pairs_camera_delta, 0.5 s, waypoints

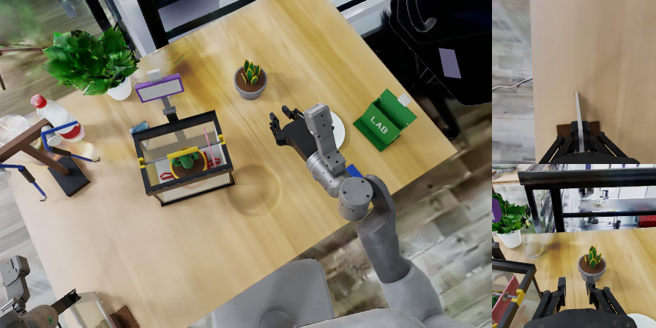R 75 -111 805, -50 -70 51, 86 -49 16, 26. L -403 311 828, -10 10 99, 80 -58 14, 5. Camera 1025, 0 -31 -95

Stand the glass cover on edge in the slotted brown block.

R: position x=+0 y=+0 z=+0 | L: position x=+0 y=-1 z=+1 rotation rx=+0.3 ry=-0.1 rz=-0.1 grip=+21
